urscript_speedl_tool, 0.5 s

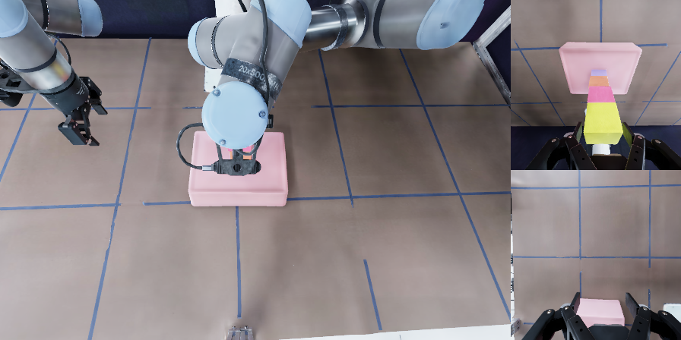R -360 530 347, 0 100 0, -4 0 100, 88. L -16 487 350, -1 82 57, -100 0 -2, 81. Camera 807, 4 91 42, 100 -5 0

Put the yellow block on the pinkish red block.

speedl(in_tool([0.000, 0.000, 0.000, 0.00, 0.00, 0.00]), a=5) # right
rq_move(0) # right
speedl(in_tool([-0.034, -0.001, -0.046, -0.01, 0.00, -0.01]), a=5) # left
rq_move(1) # left
